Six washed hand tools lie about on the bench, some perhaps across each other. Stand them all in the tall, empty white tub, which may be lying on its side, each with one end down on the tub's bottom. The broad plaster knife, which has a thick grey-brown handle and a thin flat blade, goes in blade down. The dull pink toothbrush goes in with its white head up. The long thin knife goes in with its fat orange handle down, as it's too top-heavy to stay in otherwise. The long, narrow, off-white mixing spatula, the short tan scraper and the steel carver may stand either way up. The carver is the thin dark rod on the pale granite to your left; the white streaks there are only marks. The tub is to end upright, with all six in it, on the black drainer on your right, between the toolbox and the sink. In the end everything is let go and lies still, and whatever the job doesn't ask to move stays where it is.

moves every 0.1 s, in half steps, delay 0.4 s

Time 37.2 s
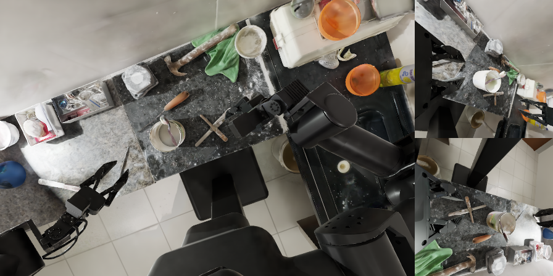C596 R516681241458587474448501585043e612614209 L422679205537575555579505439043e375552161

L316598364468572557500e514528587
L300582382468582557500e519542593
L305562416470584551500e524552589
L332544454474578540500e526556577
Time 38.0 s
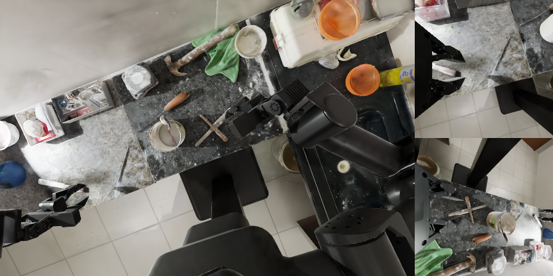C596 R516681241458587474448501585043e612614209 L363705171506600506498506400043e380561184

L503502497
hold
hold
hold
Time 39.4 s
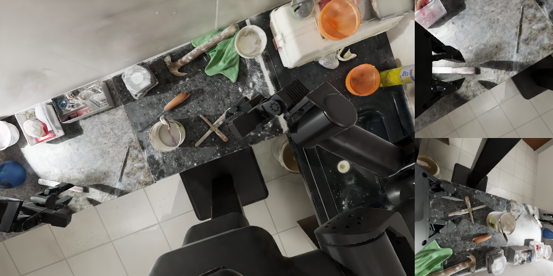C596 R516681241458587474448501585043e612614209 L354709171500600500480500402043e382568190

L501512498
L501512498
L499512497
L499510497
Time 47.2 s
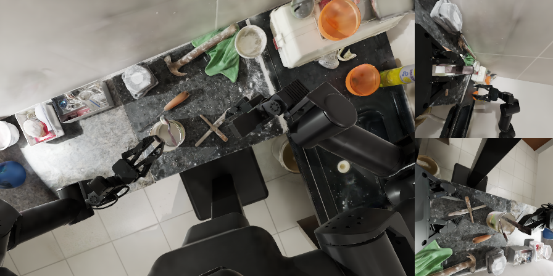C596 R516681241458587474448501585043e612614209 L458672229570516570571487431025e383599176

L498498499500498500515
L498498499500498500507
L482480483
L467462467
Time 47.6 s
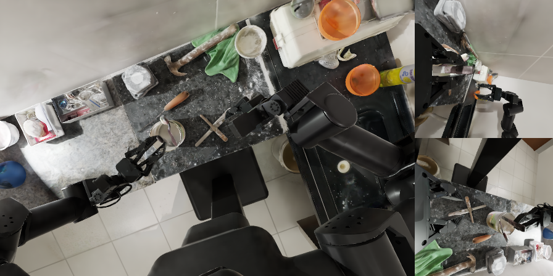C596 R516681241458587474448501585043e612614209 L458676229571516569571487431035e384602175

L454454461
L451450464
L468450483491496507500e466416440
L485450499482494515500e465388441
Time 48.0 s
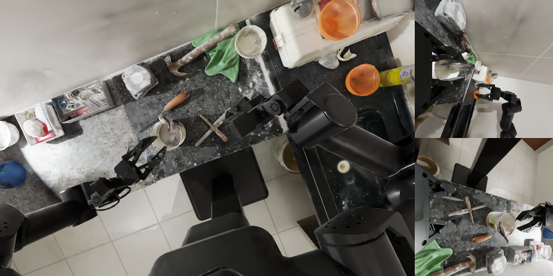C596 R516681241458587474448501585043e612614209 L456672225570516569571486431042e381598171

L491434514482490515500
L492430518484492516500
L492450516492496510500
L495472515
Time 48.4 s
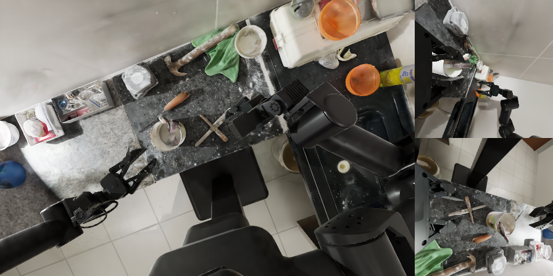C596 R516681241458587474448501585043e612614209 L451665218569526568572484433042e375584163

L497494508
hold
hold
hold
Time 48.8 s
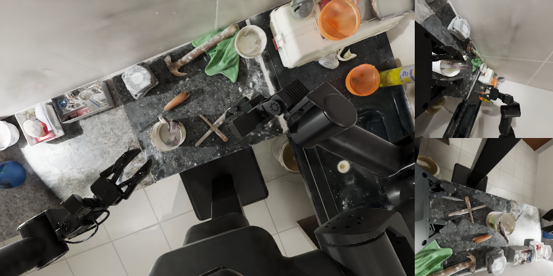C596 R516681241458587474448501585043e612614209 L449657220564536568576484437042e373567161

L497506503499500502500e499500502
L487526508493498508500e501498509
L471550517487494514500e503494522
L458568524483494519500e505492534
L447586524476492526500e508492543
L436598520471492530500e510490550
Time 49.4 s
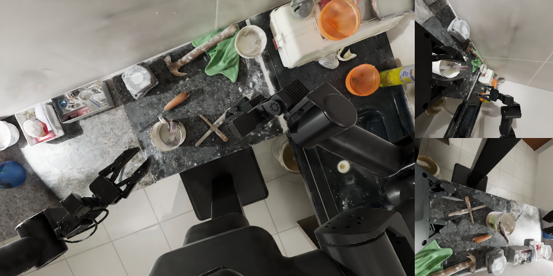C596 R516681241458587474448501585043e612614209 L448659221562539568577484438042e373566163

L431600516468492531500e514490558
L427600511466490531500e519492562
L426596500462490531500e522492565
L431588487460490531500e526492566
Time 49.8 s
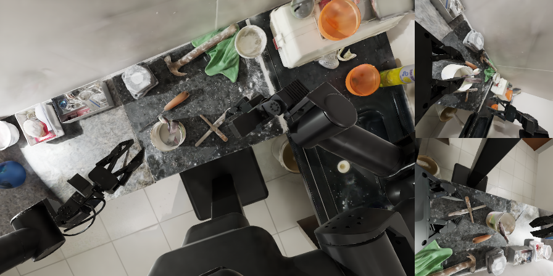C596 R516681241458587474448501585043e612614209 L436677226548561563584489447042e375565170

L441572480460490529500e528494565
L451562470460490524500e531496564
L464548464461490520500e532498560
L476536460464492519500e534500556
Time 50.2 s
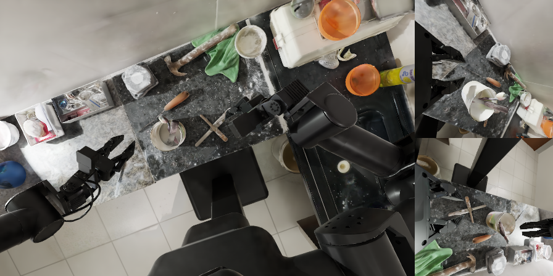C596 R516681241458587474448501585043e612614209 L419697225526585545590495457042e379563182

L489524458467494516500e532500549
L499516461471494511500e530502542
L504510465477496507500e524502534
L505506474484498505500e519502524
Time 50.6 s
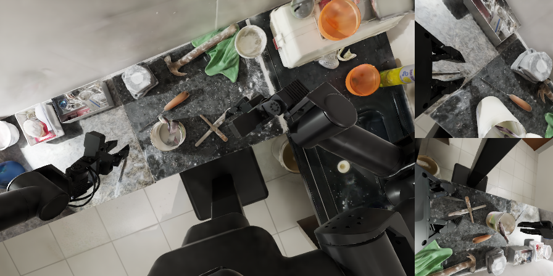C596 R516681241458587474448501585043e612614209 L409708217507598520594500467042e385562193

L506504483489498502500e512502515
L504502495e504502506
hold
hold
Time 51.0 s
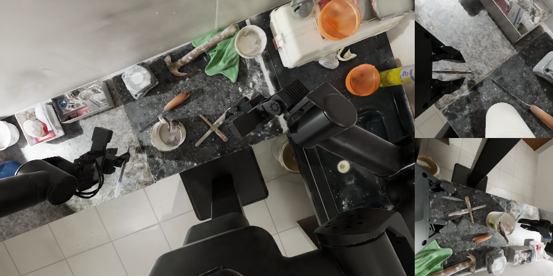C596 R516681241458587474448501585043e612614209 L409710209501600502596500471042e390562200

hold
hold
hold
hold
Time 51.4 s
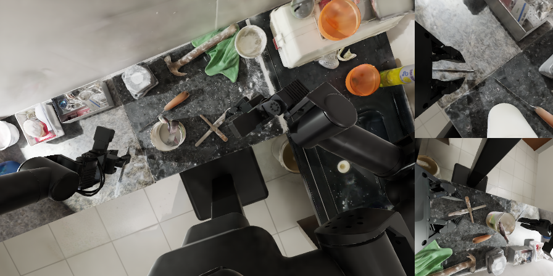C596 R516681241458587474448501585043e612614209 L409710209500600500596500471042e391562202

hold
L500504500500500500485
L500508500500500500485
L501508498500500500489
L503508499
L502510501
L499510502
L499508502
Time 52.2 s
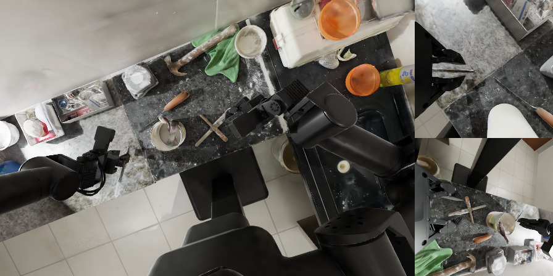C596 R516681241458587474448501585043e612614209 L409712208500600499596500471028e391563202

L502508501
L502508501
L502510501
L501510503
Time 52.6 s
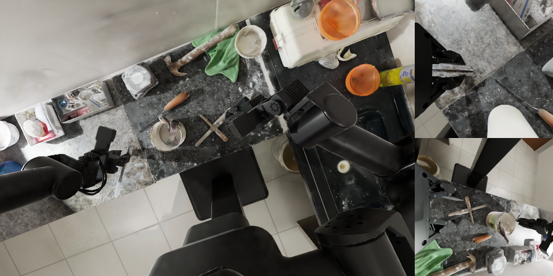C596 R516681241458587474448501585043e612614209 L409713208500600499596500471028e391565202

L502510501
L500508500
L500508500
L501510503
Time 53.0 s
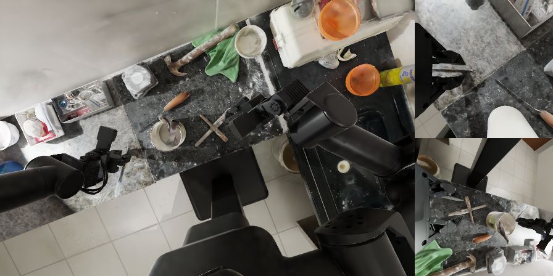C596 R516681241458587474448501585043e612614209 L409715208500600500596500471028e391566202

L501510503
L502508501
L502504501
L502504501
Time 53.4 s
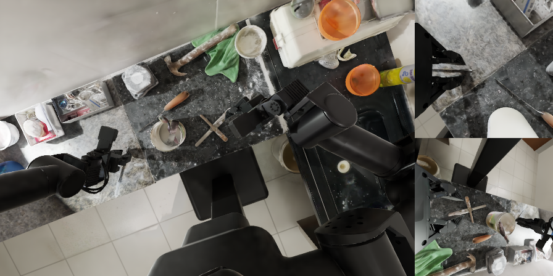C596 R516681241458587474448501585043e612614209 L409717208500600500596500471028e391568203

L499504502
L499504502
L501504503
L502506501
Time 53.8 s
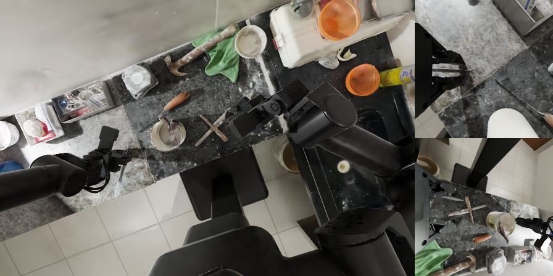C596 R516681241458587474448501585043e612614209 L409718208500600499596500471028e391569203

L500500500
hold
L500498500
hold
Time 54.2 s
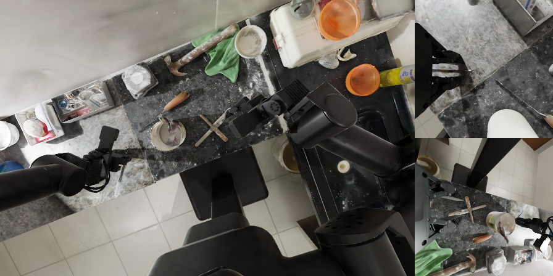C596 R516681241458587474448501585043e612614209 L409718208500600499596500471028e392569203

hold
L498496499
L498496499
L497498501500500500473
L499500502500500500473
L500500500500500500482
L500500500
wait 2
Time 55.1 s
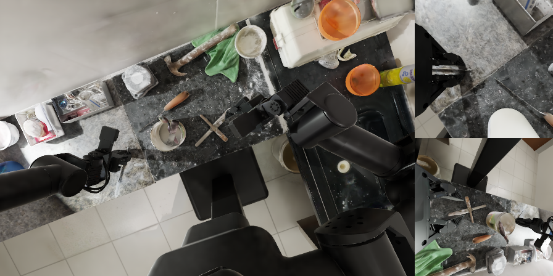C596 R516681241458587474448501585043e612614209 L409718208501600500596499471005e391569203

L500476500
L500452500
L499418504
L497396508
L508398520511498499496
L522410529520498498496
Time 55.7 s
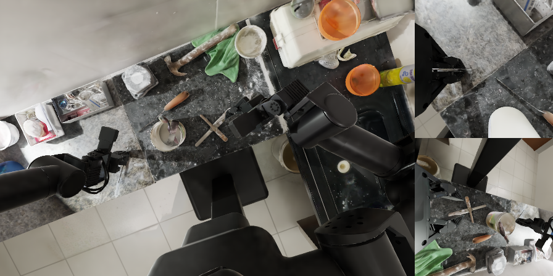C596 R516681241458587474448501585043e612614209 L410714208501600499596499471005e391564202

L541428529528498493496
L553438535535496491496
L555446530533494490496
L556450528532496488496
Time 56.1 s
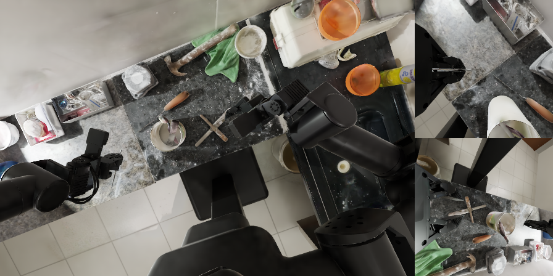C596 R516681241458587474448501585043e612614209 L412695209501600505596500471005e389550195

L554452527533496490496
L555454525533496490496
L559452525532496488496
L557452526532496488496
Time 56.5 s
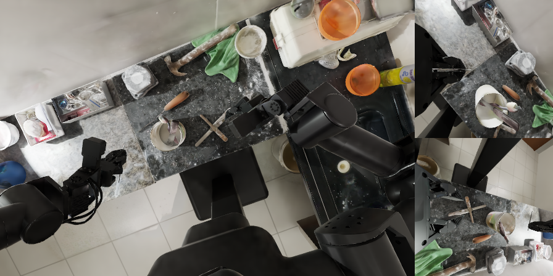C596 R516681241458587474448501585043e612614209 L423684217507595529596501472005e383545183

L557454524531496490496
L557458520531496490496
L562456522532498488496
L560456521532496488496
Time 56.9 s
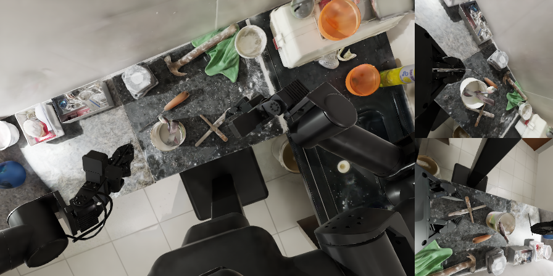C596 R516681241458587474448501585043e612614209 L434673224512584553597502474005e378550174

L560456523530496487496
L559460520527496488496
L557460520529498489496
L557464518529498489496
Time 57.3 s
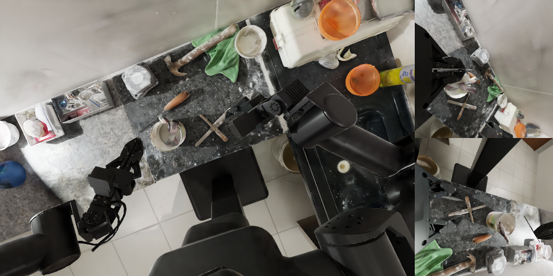C596 R516681241458587474448501585043e612614209 L445662231516567573597503476005e375562169

L536486506513498492496
L519504494
L503504497
hold
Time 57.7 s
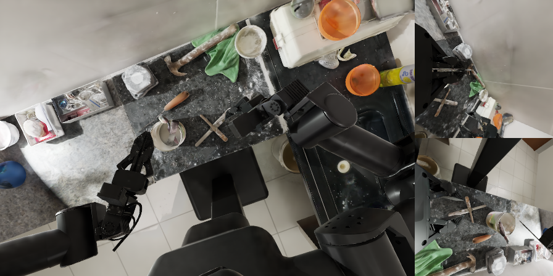C596 R516681241458587474448501585043e612614209 L455651237517546587598502479005e375574169

hold
L498518499e502512505
L491558501e510536514
L488600498499500502496e517564523
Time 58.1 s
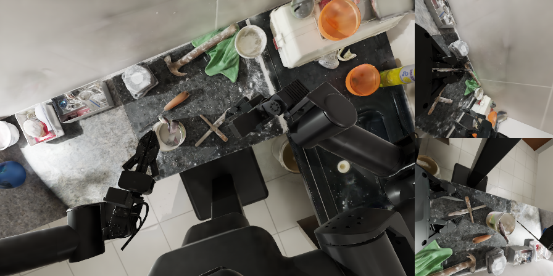C596 R516681241458587474448501585043e612614209 L457652236519546587598500479005e376580172

L491622489e525582519
L503614480e528582512
L508580477499502497496e521560505
L510538484e510528501
L505512493
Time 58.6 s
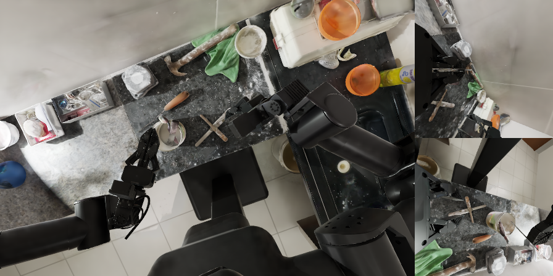C596 R516681241458587474448501585043e612614209 L454667237517545588598501480005e378587174

L504500499
hold
hold
L502510501
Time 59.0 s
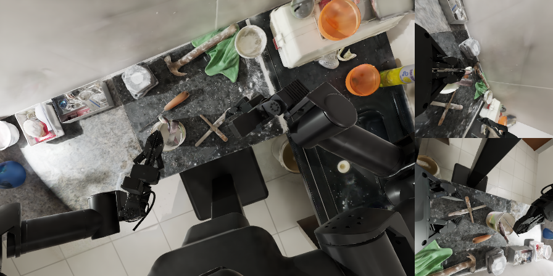C596 R516681241458587474448501585043e612614209 L455677234519545587598500479005e381596175

L500522500
L501530496
L502532494
L502532494
L501532496
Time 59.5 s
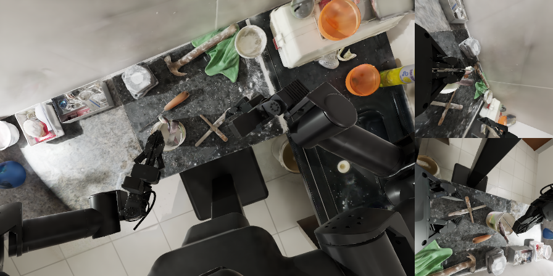C596 R516681241458587474448501585043e612614209 L455679235518545587598500479005e382598175

L503524497
L503512497498502499517
L501504498498500499517
L498500499499500502514
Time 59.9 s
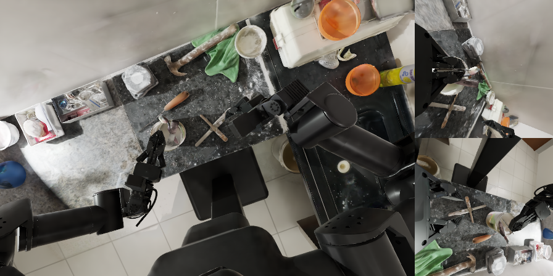C596 R516681241458587474448501585043e612614209 L455685234519545587598500479005e384601176

L499498497500500500506
L493480477
L488464454
L482458443499498502523
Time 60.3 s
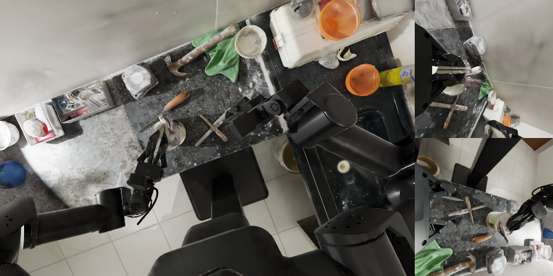C596 R516681241458587474448501585043e612614209 L455687234519545587598500479019e384602175

L479454444499498502523
L452448454497498501517
L424444468499498502506
L406440478
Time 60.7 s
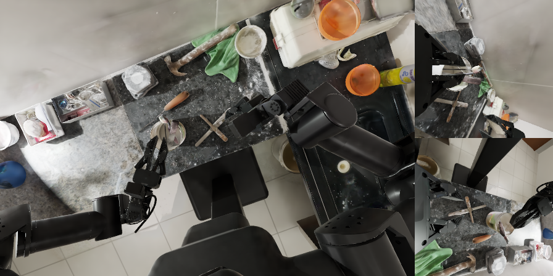C596 R516681241458587474448501585043e612614209 L454681226520545587598500478026e381598170

L405436482
L403432486504494501500
L405428486
L408434483502500505500
